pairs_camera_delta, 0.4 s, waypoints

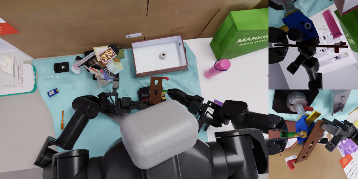R 177 12 979, -83 -44 34, 0 -61 -79, 13. L 99 79 959, 100 3 1, 0 28 -96, 5. Camera 1116, 0 -16 -99

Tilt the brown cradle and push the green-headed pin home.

R: position x=+2 y=+1 z=+0 rotation rx=-0.1 ry=+0.1 rz=+0.0 grip=-13 | L: position x=+0 y=-1 z=+0 rotation rx=+0.1 ry=-0.1 rz=-0.1 grip=-5
